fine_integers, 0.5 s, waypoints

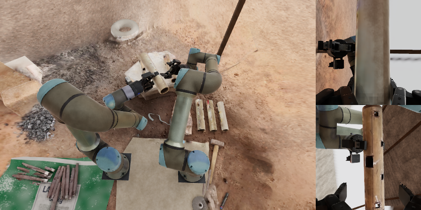R 556 -43 484, -45 74 49, 26 -42 87, 87. L 438 -3 548, 61 -79 -1, 0 -1 100, 57. Camera -175 -24 1287, 50 1 -87, 3 -100 1
55601,-4316,48417,3674,-13295,-22828,8685,43833,-318,54750,15223,5136,5191,5703

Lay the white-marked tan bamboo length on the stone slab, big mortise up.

53185,-51,51863,3259,-14562,-22756,8711,43986,1511,55495,10078,4351,5199,1711
